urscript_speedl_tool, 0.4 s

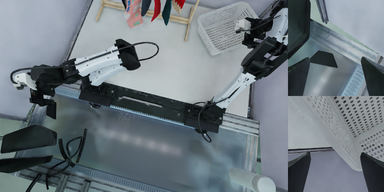R 585 728 521, -12 97 22, 13 -20 97, 88. L -484 719 194, -86 41 -31, -32 4 95, 88. Camera 874, 1 96 26, 100 -1 0

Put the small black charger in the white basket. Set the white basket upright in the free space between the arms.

speedl(in_tool([0.000, 0.001, -0.001, -0.01, 0.01, 0.00]), a=5) # right
rq_move(0) # right
speedl(in_tool([-0.040, -0.037, 0.044, 0.59, 0.21, -0.23]), a=5) # left
rq_move(0) # left
